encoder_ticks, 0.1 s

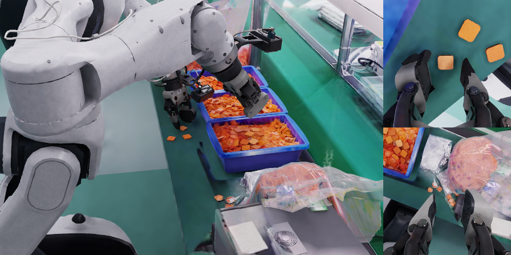R joints -15 3 27 -135 1 22 57, 380 -283 300, 54 21 -82, 36 -93 0, 36. L joints 41 -37 -5 -115 37 17 -53, 289 146 22, 19 -22 -96, -76 -65 0, 36. Camera 107 -1176 787, 14 85 -51, 99 -16 0
1872,2076,2357,517,2060,2297,2699,36,2512,1626,1991,738,2467,2238,1448,36

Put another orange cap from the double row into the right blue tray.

1872,2076,2357,517,2060,2297,2699,37,2515,1629,1993,743,2469,2234,1455,37
